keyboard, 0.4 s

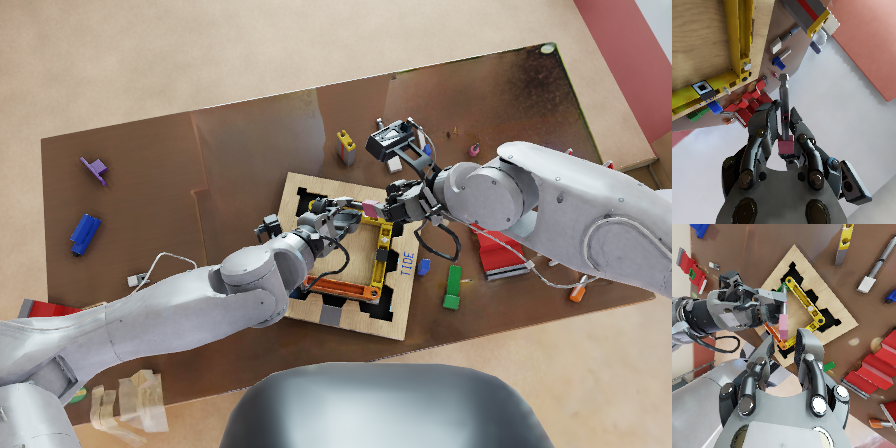R 81 765 255, -54 82 18, 73 35 58, 28. L 19 832 277, 55 51 67, -26 -66 71, 11. Camera 1005, 0 96 28, 100 0 0

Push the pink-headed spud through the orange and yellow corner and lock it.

R> a9 f13 w3 k1 x1 L> x11
